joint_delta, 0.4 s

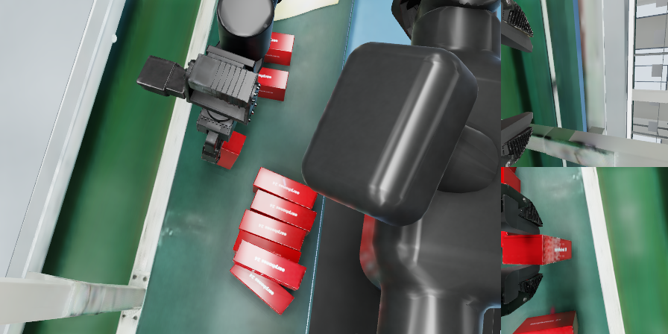R joints 91 -127 -79 -139 -162 -9 -81, 294 -104 129, 8 0 -100, -17 -99 -2, 40. L joints 21 10 53 -160 33 65 -36, 374 339 279, 93 -24 -27, -25 -97 2, 82. Camera 183 174 994, 5 -26 -96, -98 -19 0

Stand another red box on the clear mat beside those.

R448631659359763500526481
